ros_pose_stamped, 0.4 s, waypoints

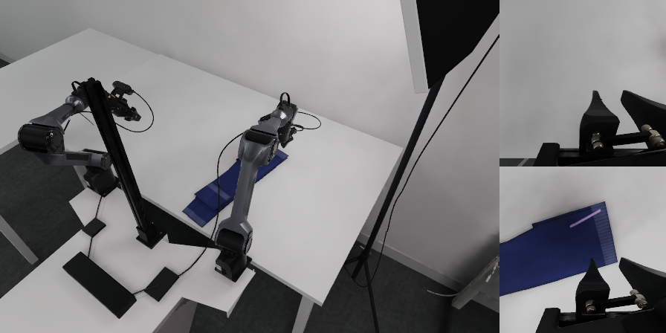R 472 -170 65, 14 17 -98, 90 -43 6, 45. L 217 330 164, 59 0 -81, 0 -100 0, 41. Camera -423 -622 1002, 58 37 -73, 55 -83 1
right_pose: {position: {x: 0.4717, y: -0.1703, z: 0.0653}, orientation: {x: -0.839, y: -0.533, z: -0.106, w: 0.034}}
right_gripper: {position: 0.0446}
left_pose: {position: {x: 0.2170, y: 0.3296, z: 0.1638}, orientation: {x: -0.951, y: -0.001, z: -0.309, w: 0.002}}
left_gripper: {position: 0.0413}

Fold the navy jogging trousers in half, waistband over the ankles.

right_pose: {position: {x: 0.4878, y: -0.1692, z: 0.0593}, orientation: {x: -0.819, y: -0.565, z: -0.097, w: 0.014}}
right_gripper: {position: 0.0451}
left_pose: {position: {x: 0.2076, y: 0.3474, z: 0.1578}, orientation: {x: -0.950, y: 0.001, z: -0.311, w: -0.003}}
left_gripper: {position: 0.0414}
